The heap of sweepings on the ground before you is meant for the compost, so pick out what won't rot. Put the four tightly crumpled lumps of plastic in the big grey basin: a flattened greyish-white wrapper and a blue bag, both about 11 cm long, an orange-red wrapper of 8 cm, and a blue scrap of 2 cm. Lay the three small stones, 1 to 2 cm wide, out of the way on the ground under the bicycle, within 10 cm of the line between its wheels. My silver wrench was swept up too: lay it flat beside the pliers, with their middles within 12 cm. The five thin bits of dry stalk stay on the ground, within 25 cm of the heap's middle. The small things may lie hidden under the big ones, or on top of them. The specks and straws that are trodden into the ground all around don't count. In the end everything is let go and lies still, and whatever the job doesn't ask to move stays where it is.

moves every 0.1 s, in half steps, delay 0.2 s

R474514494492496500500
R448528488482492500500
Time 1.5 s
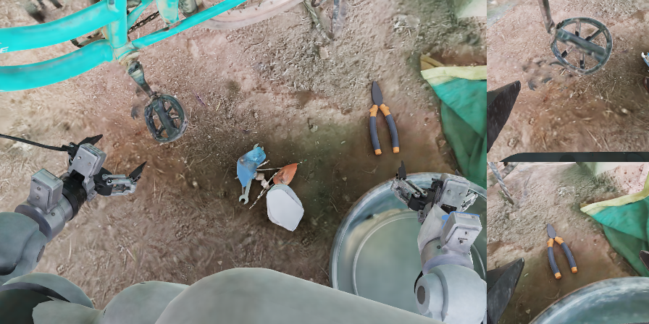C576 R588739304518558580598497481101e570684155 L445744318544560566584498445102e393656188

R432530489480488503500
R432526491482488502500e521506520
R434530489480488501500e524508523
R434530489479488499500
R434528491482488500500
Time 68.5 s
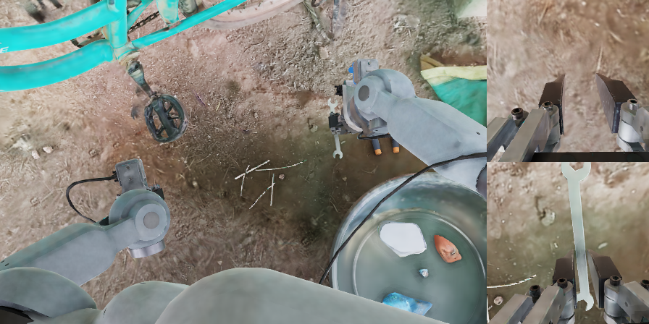C576 R557784335491599507599508509014e596655265 L447781301484593533597508523027e391675231

R545542518 L580500498493520497500
R530548514 L576500501491520498500
R515536505 L575502503491518498500
R509520502 L576502507493518497500e546534520
R507506504502500500514 L574502509491518498500e545532526
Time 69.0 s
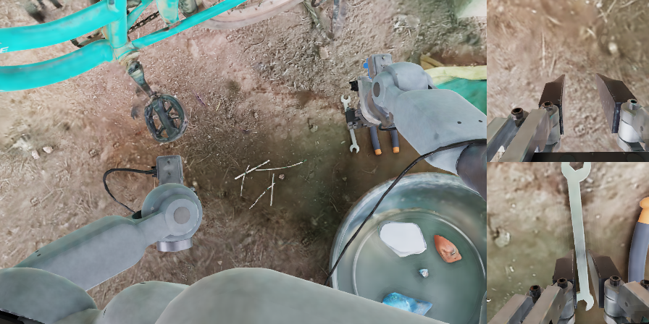C576 R565792339492600506599507513014e588656270 L464781300490595529599508507027e398681235

R501502504502500500514 L573502512491518498500
R500500500500500500512e494488510 L574502520493518497500
Re494488512 L574504516493518497500
R505478503 L572502518492518500500e539512571
R501456504 L572502518492518500500e536504584
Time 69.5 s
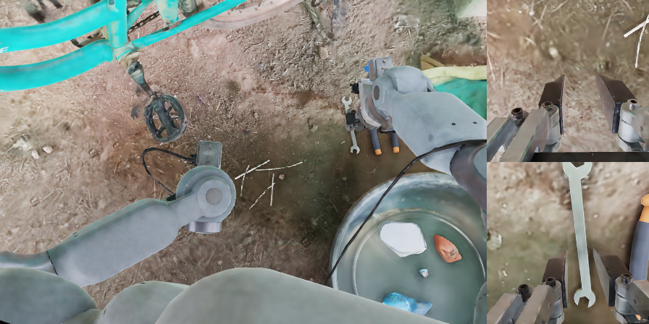C576 R566794339493600506599507512026e587655270 L484781303497597523599505489027e410689244

R506436499 L566500526496518499500
R508428492 L561504516494518499500
R507446488 L545504510494512499500e527496555
R509448486e536440504 L544502512496510499500e523490562
R516444480e538430503 L543502519496514501500
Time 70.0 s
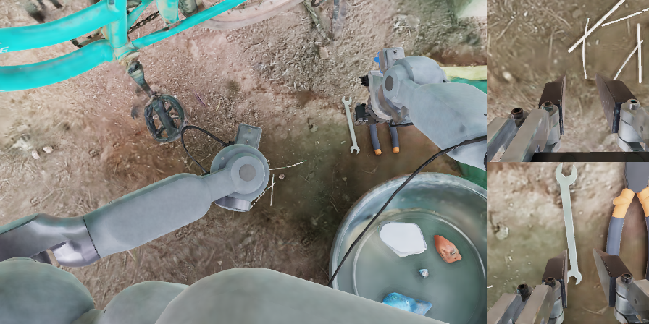C576 R570781339494600507599506512026e597646270 L500782306501599515597502475027e419690258

R533444484 L548502511496512499500
R536450477 L550502511496512499500e533490554
R534454469 L547504509494512499500e532482564
R537458473e526434496 L543500519496512501500
R520474481e503442512 L525500511498508500500
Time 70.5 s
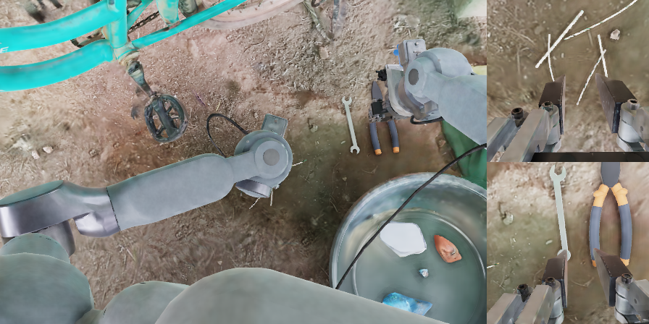C576 R576768335493599507599506513026e606633268 L512782309503599511594501465027e426688271

R521480483 L522502505498506499500e513482540
R522484480 L522504505498506499500e513476548
R525482482 L520500514500506502500
R521486485e494458510 L516502507499506502500
R515488486e486456518 L517502502e513478538
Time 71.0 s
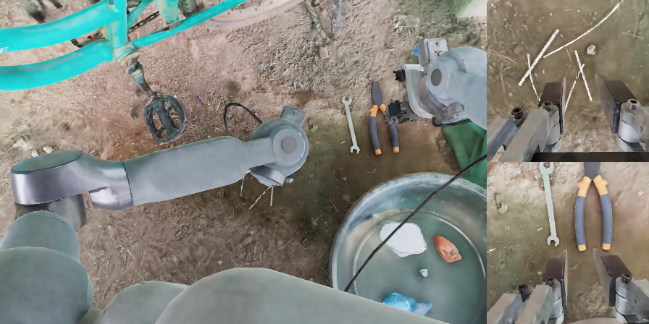C576 R581761332493599507599506513026e610623267 L517782311504600509592500460027e431684281

R518490490 L511502504500504500500e509470545
R516492488 L507500511
R514494489 L507502504498504500500
R516494490e485468514 L511500502e510478533
R516494490e479464517 L511500504e512470540
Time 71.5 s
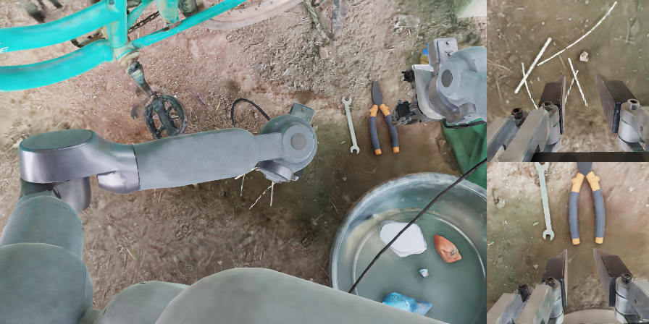C576 R583759330493599507599506513026e609617268 L520782311504600507590499457027e434681288

R515496492 L504500509
R511500493 L499502504
R504502493
R503502495
R503500497
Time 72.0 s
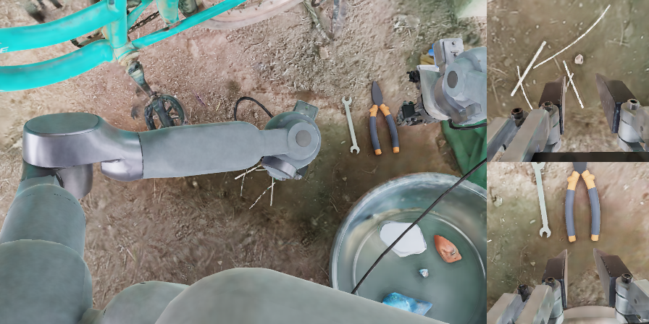C576 R585758329493599507599506513026e608613270 L522782311504600507590499457027e435678292

hold
hold
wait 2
L502522500500502500495
L502544501500504500495
L496554499500504500495
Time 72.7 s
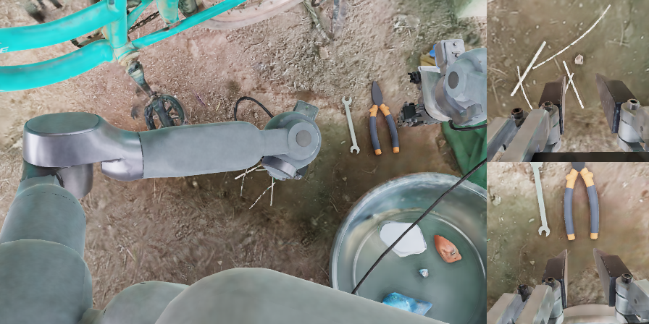C576 R585758329493600507599506513026e607613270 L523783312505600507590498456026e436678292

L494554499e519494512
L494552501e524490517
L496548509
L494534508
L494522501
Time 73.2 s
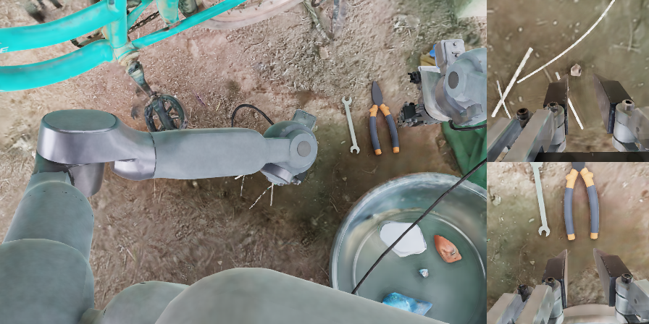C576 R585758329493600507599506513026e607613270 L523796312506600506589498454022e440677293

L498510500500500502478e511492510
L500504498500500502478e509492510
L499500504500502500487
L499500502500500500491
L497500503500500502491
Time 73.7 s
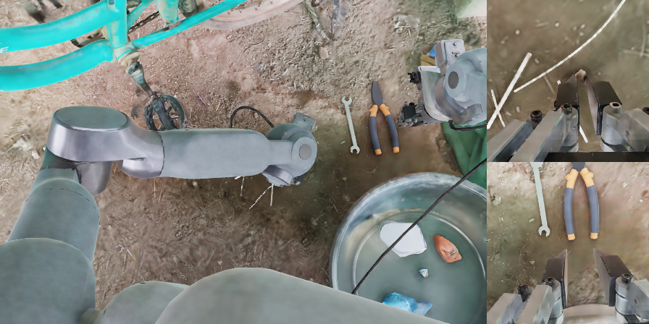C576 R585758329493600507599506513026e607613270 L523799312505600506589498455009e443677294

L497500503500500502491
L500476500
L500452498
L504414501
L506392501
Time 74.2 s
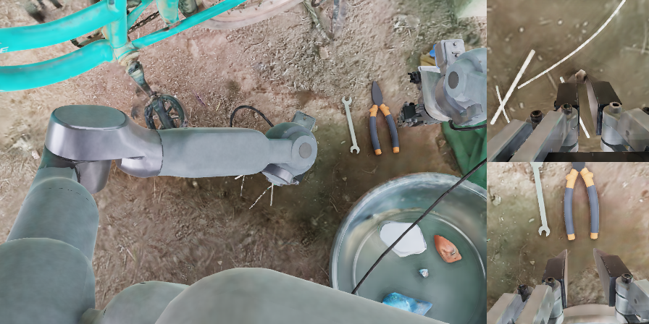C576 R585758329493600507599506513026e607613270 L522795312504600506589499455009e441676295

L511426502
L510472500e494484512
Le500492508
hold
hold
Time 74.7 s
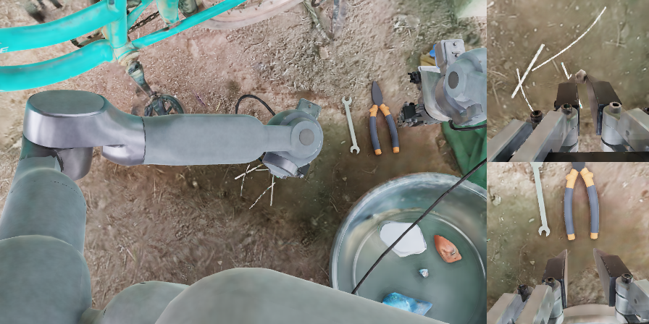C576 R585758329493600507599506513026e607613270 L523781312505600506589499455009e436672298

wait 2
L472500494504496499491
L444500489506490499491
L426502480506490501491
L433498477508492500491
L435498476508490498491
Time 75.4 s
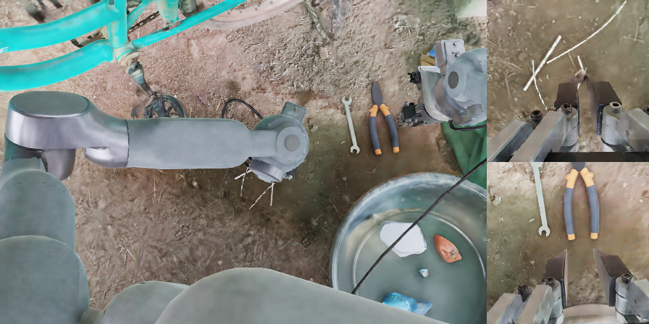C576 R585758329493600507599506513026e607613270 L513781311504599511592500460009e428670296

L432500475508490498491
L431500477508490498491
L434500474506492499491
L433500477506490501491
L433500479506490501491
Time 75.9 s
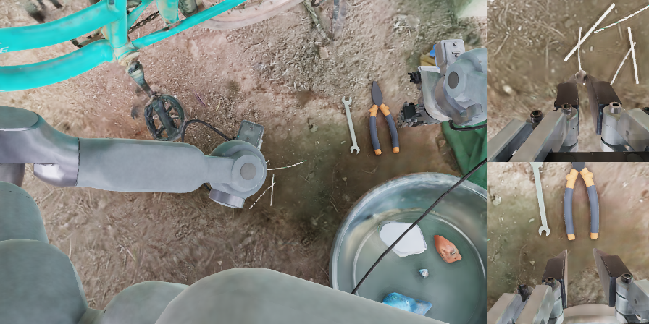C576 R585758329493600507599506513026e607613270 L497781307504598518595502468009e413668291

L433500477508490498491e443488460
L431500479508490498491e443486458
L433500477506490499491
L434498483508490498491
L431500485508490500491
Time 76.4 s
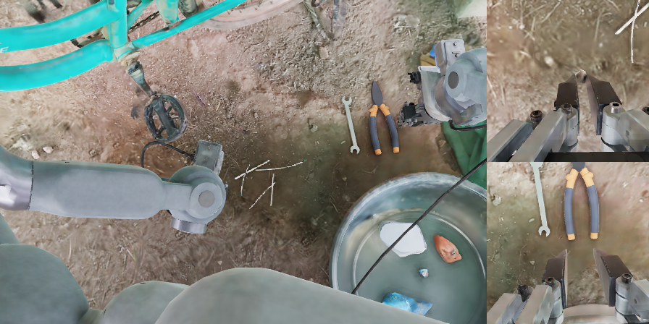C576 R585758329493600507599506513026e607613270 L478781303502597526598503478009e399663282

L428504484506490501491
L430504492506490499491
L429504494506490501491
L428504498508490500491e463476466
L431506502508490498491e465476465
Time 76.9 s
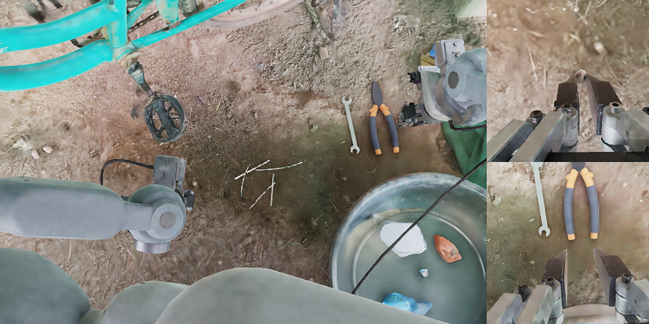C576 R585758329493600507599506513026e607613270 L460781302500594533599504488009e388655276

L426508507506488501491
L427506515508488500491
L429508521508488500491
L425510522509488502491
L431510529508488500491
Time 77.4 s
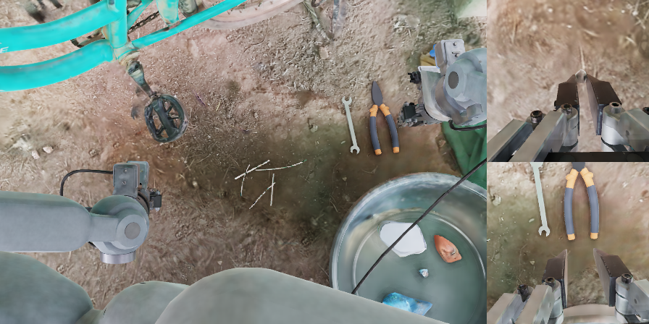C576 R585758329493600507599506513026e607613270 L443782304498592539600503498009e381649270

L431510529508490500491
L430510535509490502491
L430512535509488502491
L433512538508488500491e490494484
L431512541508488500491e490496484
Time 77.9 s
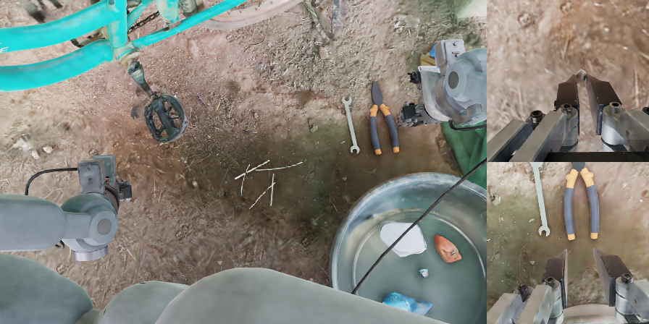C576 R585758329493600507599506513026e607613270 L427785311494589546600502508009e378644268

L429512539509488502491
L431510541509488502492
L433510540508488500492
L432510543508488500492
L430510541509488502492
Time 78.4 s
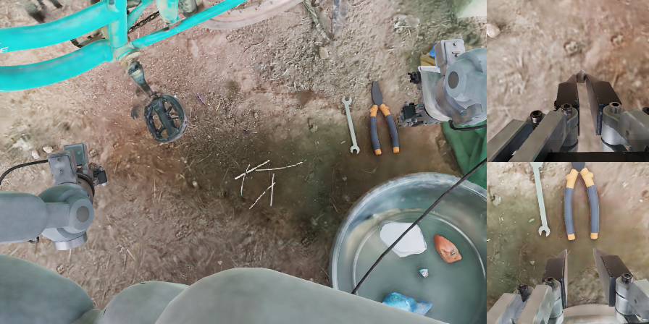C576 R585758329493600507599506513026e607613270 L414787320491586550598501517009e377643266

L431510541509488502492
L439516539508490500492
L444522540508490500492
L453532538504494501492e510534489
L466540537e514540491
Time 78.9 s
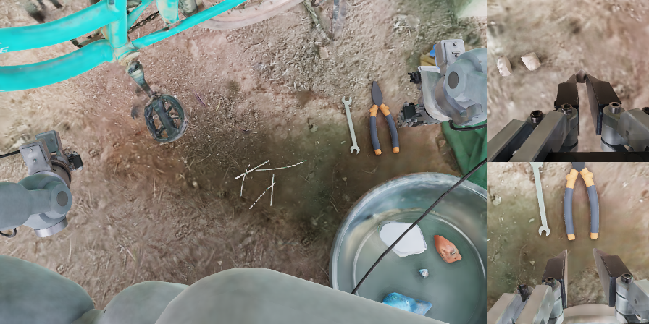C576 R585758329493600507599506513026e607613270 L397791331486582556596498527009e377645265

L479530523
L488516509
L497506505500500502514
L503502503502500500514
L500500502500500500512
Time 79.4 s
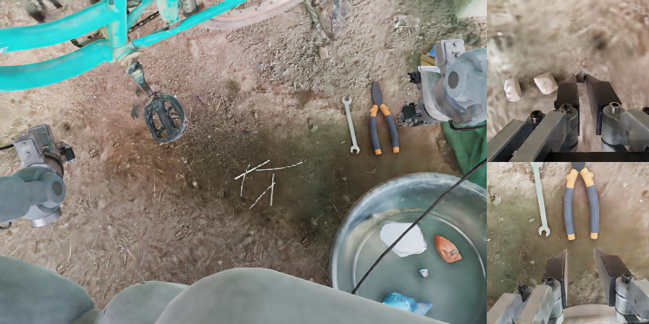C576 R585758329493600507599506513026e607613270 L393796335484582556596499528010e379650264

hold
hold
hold
hold
hold
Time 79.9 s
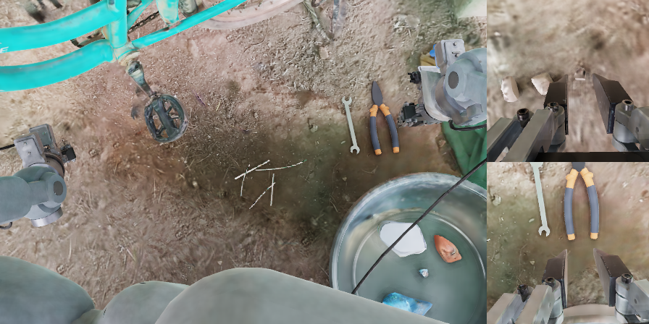C576 R585758329493600507599506513026e607613270 L393796335485581556596499528022e378648264

hold
L504472491
L506442480
L513428474
L520428471
L518458481
L512486491
L507502494
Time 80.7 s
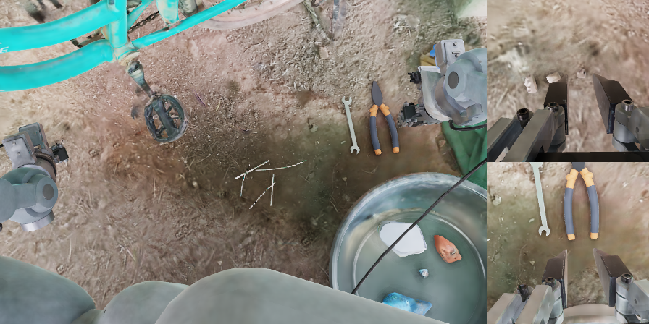C576 R585758329493600507599506513026e607613270 L393782331484581556596499528022e374639264

L503502497
hold
L503500497
hold
hold
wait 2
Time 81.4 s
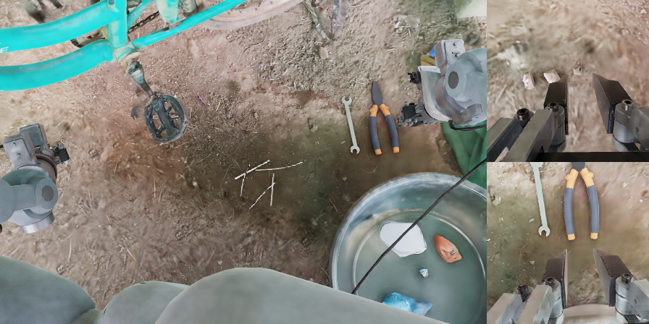C576 R585758329493600507599506513026e607613270 L394782331484582556596499528022e374638264

hold
hold
hold
hold
hold
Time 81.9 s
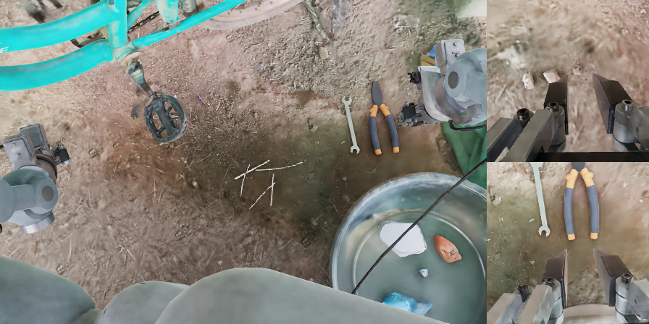C576 R585758329493600507599506513026e607613270 L394782331484582556596499528022e374638264

hold
hold
hold
hold
hold
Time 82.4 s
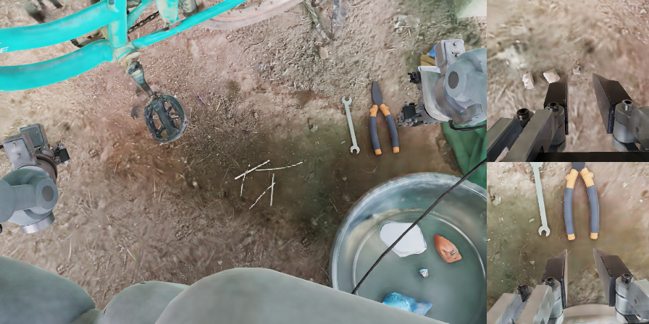C576 R585758329493600507599506513026e607613270 L394782331484582556596499528022e374638264

done
